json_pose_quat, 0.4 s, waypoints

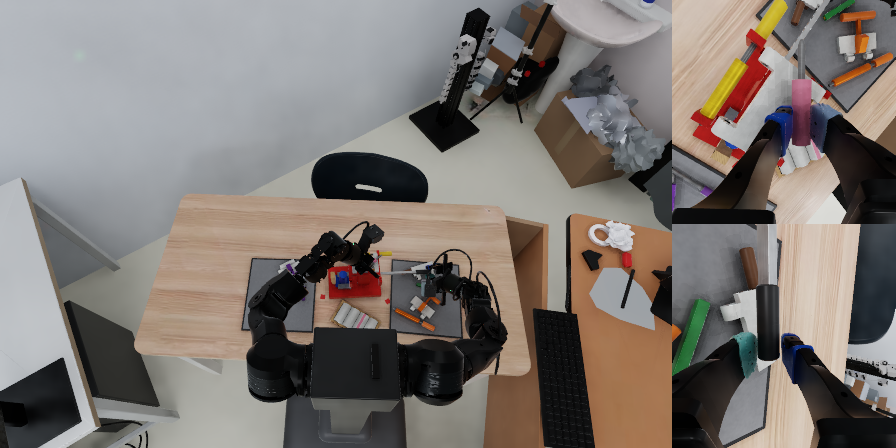R 352 -245 68, 61 48 -63, 70 4 71, 15. L 326 -48 194, 10 -48 -87, -75 -62 25, 12. Camera -111 17 1246, 47 2 -88, 2 -100 -2
{"right": {"position": [0.352, -0.245, 0.068], "rotation": [0.106, 0.554, 0.713, 0.416], "gripper": 0.015}, "left": {"position": [0.326, -0.048, 0.194], "rotation": [0.207, 0.886, -0.387, 0.149], "gripper": 0.012}}

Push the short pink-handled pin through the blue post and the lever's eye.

{"right": {"position": [0.352, -0.244, 0.068], "gripper": 0.000}, "left": {"position": [0.328, -0.046, 0.195], "rotation": [0.202, 0.887, -0.387, 0.153], "gripper": 0.000}}
